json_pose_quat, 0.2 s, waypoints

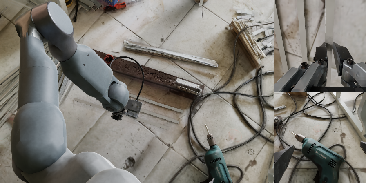R 301 -205 229, 80 14 -58, 16 -99 -3, 101. L 244 261 48, 1 -3 -100, -89 -46 0, 11. Camera 110 35 1441, 17 17 -97, 70 -71 0
{"right": {"position": [0.301, -0.205, 0.229], "rotation": [0.048, -0.886, -0.065, -0.457], "gripper": 0.101}, "left": {"position": [0.244, 0.261, 0.048], "rotation": [0.009, 0.854, -0.521, 0.011], "gripper": 0.011}}

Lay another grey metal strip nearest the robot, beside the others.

{"left": {"position": [0.249, 0.247, 0.028], "rotation": [0.009, 0.857, -0.516, 0.011], "gripper": 0.003}}
